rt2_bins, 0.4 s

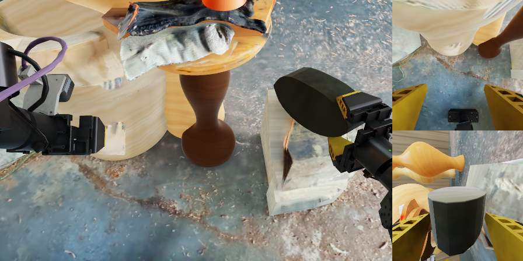R 354 -226 276, 92 31 -24, -22 -10 -97, 90. L 280 279 322, 49 0 -87, 1 -100 0, 93. Camera 12 8 721, 58 8 -81, 5 -100 -7

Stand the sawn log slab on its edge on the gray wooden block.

0 127 127 128 129 129 128 115 128 128 128 128 128 128 0
